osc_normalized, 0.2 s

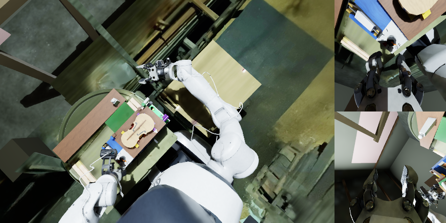R 539 -264 261, 72 66 -22, -66 56 -50, 67. L 274 151 271, 12 -10 -99, -69 -72 -1, 40. Camera 231 -151 1132, 7 -8 -99, -73 -68 0

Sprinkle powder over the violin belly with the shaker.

[0.004, 0.008, -0.011, 0.394, 0.360, -0.123, -0.14, 0.000, 0.000, 0.000, 0.000, 0.000, 0.000, 0.32]
